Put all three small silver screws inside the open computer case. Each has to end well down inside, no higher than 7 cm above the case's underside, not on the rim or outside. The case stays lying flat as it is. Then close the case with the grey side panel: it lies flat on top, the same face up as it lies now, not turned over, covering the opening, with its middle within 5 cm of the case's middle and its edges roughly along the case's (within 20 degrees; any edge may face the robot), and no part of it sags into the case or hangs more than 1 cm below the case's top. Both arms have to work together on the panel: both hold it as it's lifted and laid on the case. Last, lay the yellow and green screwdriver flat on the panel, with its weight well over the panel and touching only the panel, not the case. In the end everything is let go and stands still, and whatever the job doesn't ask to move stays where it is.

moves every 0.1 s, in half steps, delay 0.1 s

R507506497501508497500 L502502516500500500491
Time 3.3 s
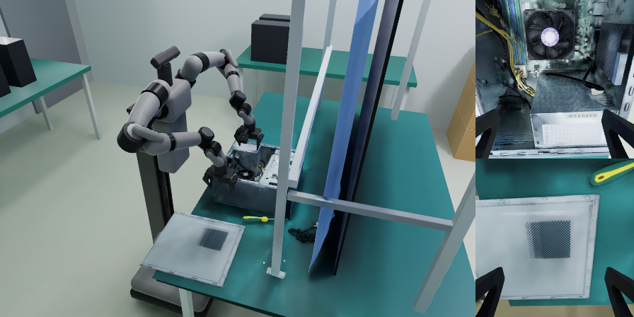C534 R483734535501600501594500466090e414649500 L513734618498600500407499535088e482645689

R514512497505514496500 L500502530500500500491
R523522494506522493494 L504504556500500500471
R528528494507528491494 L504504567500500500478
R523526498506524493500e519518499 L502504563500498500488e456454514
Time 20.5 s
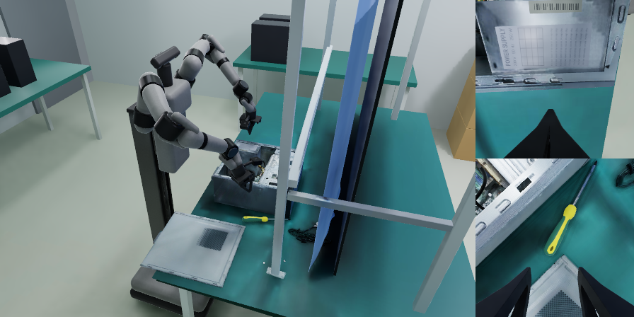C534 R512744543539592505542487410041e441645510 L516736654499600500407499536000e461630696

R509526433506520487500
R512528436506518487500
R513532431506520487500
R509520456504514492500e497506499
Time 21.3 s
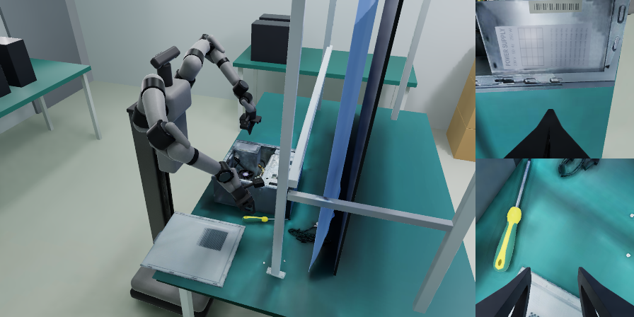C534 R516755522552585501521489403041e436651507 L516736654499600500407499536000e461630696

R505526457504512492500
R514530452506516487500
R512542436505520485500
R501532463504512492500
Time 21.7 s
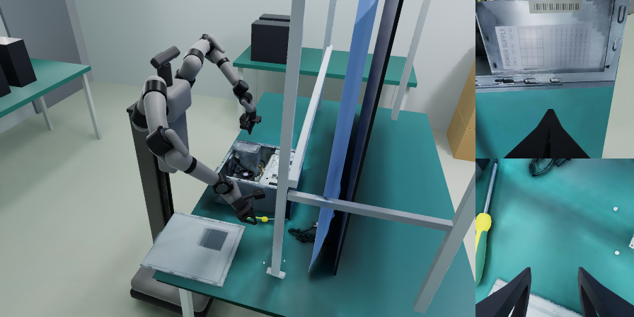C534 R518761512558581498509490401041e435656506 L516736654499600500407499536000e461630696

R504528464504510492500
R513528450504514488500
R514540433504520488500
R500532466504512494500
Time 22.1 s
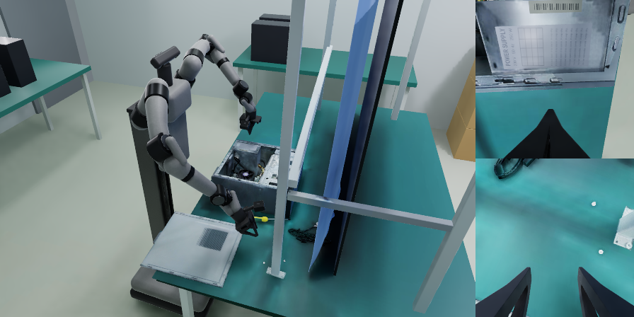C534 R518768500562578492498492400041e435664506 L516736654499600500407499536000e461630696

R507530472505510492500
R516530458508514486500
R512538440506518487500
R500532466504512494500
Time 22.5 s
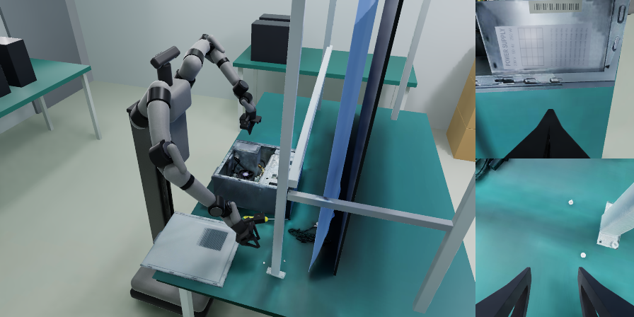C534 R521772492567574490490496401041e436670506 L516736654499600500407499536000e461630696

R505528479504508494500
R516522486505508492500
R515520477504508492500
R507524485502506495500
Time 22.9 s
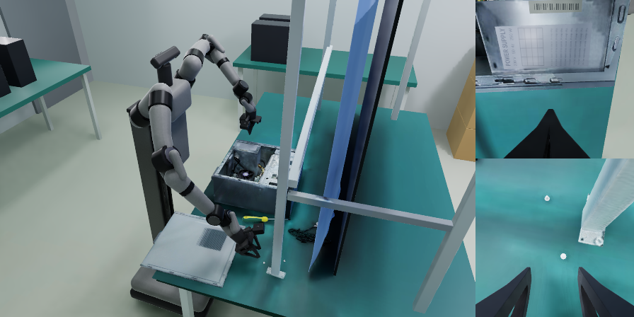C534 R521778486569572487483498401041e437676508 L516736654499600500407499536000e461630696

R507516491502506495500
R511512500
R511510500
R511510500
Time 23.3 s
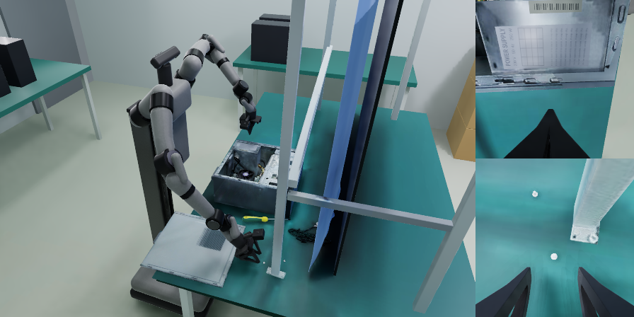C534 R522781485569571486481500402041e439679509 L516736654499600500407499536000e461630696

R509508501
R509508501
R508508499
R509506501
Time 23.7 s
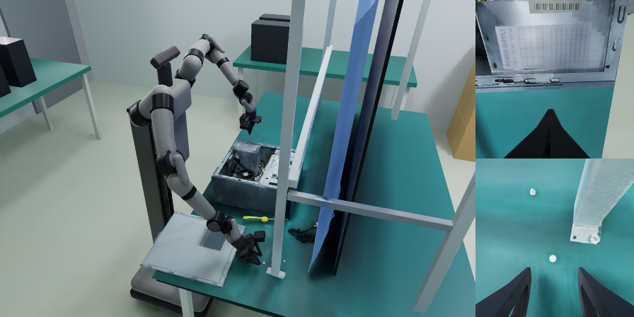C534 R523783484569571486481500402041e440681510 L516736654499600500407499536000e461630696

R507502502
R507500502
R506498500
R504496500
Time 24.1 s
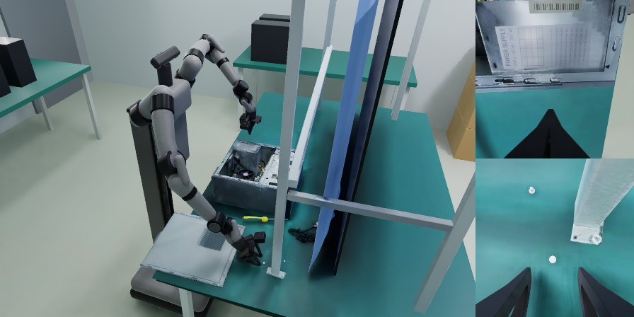C534 R523784484569571487481500402041e440682511 L516736654499600500407499536000e461630696

R505496502
R504496500
hold
hold
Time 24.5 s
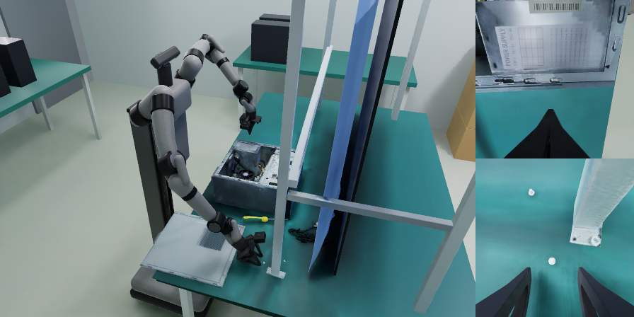C534 R523783484570571486481500402041e440682511 L516736654499600500407499536000e461630696

hold
R506500500500500500480
R511500500500500500480
R509502501500498500490
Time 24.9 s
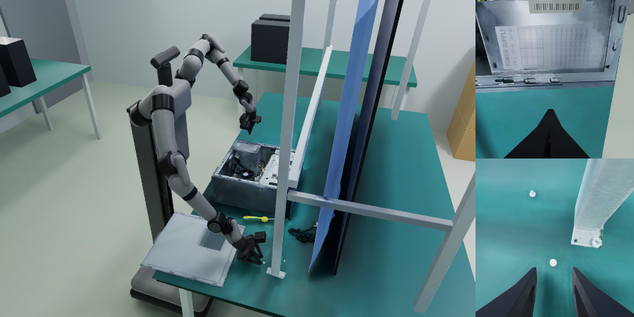C534 R525783485570570486481500402020e441682512 L516736654499600500407499536000e461630696

R507504502
R506504500
R507506502
R505508502
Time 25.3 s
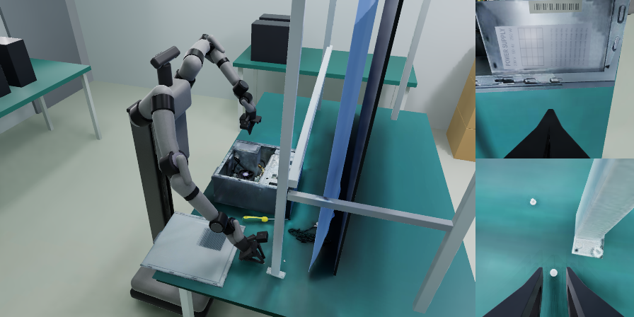C534 R527783484571569486482499402021e442683513 L516736654499600500407499536000e461630696

R503512503
R503512503
R500512504
R497512503
